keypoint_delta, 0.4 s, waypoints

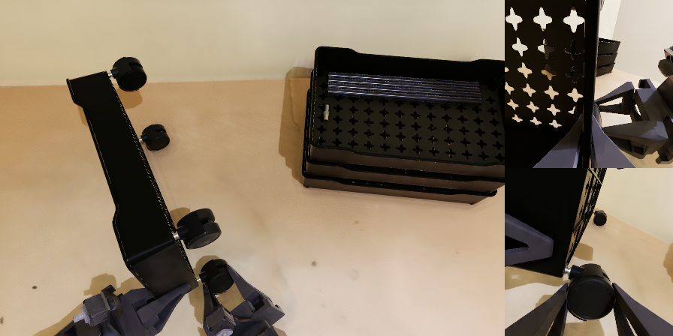R -56 626 111, -50 26 83, 79 -26 56, 43. L -109 590 96, 82 0 57, 56 -15 -81, 5. Camera 692, -1 90 43, 100 1 0

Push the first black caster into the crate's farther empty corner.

R517493505539492527471513479 L506497502498496505503495497
